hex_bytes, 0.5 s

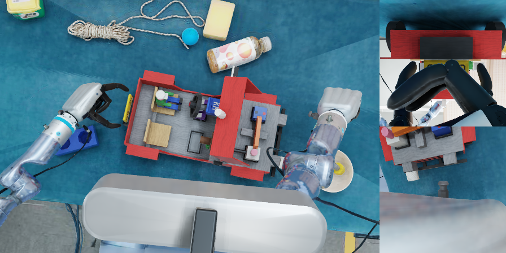R 330 935 175, -21 96 -17, 34 24 91, 29, tips -31 98 112, -51 120 134, -53 87 95, -55 85 65, -70 83 53. L -182 1019 221, 92 34 -19, 20 1 98, 87, tips 29 83 135, 43 155 140, 38 76 82, 48 74 63, 62 70 51. Camera 1112, 0 99 17, 100 0 0

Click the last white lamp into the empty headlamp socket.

80E8CEA956A18376C2FFF800800800800800800800800800800800800800800800800800800800800800069800800800800800800800800800800800800800800800
